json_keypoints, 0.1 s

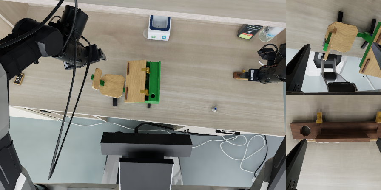R 431 -461 28, 26 -1 -97, -4 -100 -1, 97. L 403 171 224, 20 -16 -97, 21 -96 20, 85. Camera 152 -2 830, 23 0 -97, 2 -100 0
{"right": {"points": [400.3, -460.1, 143.5, 433.6, -402.5, 27.9, 428.9, -519.0, 27.3]}, "left": {"points": [378.3, 189.9, 340.3, 413.9, 120.7, 235.0, 391.5, 220.9, 213.8]}}

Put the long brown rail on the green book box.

{"right": {"points": [401.1, -458.3, 141.9, 434.6, -421.5, 26.2, 431.5, -498.2, 26.4]}, "left": {"points": [378.4, 189.9, 340.4, 413.9, 120.3, 235.0, 391.4, 221.4, 213.7]}}
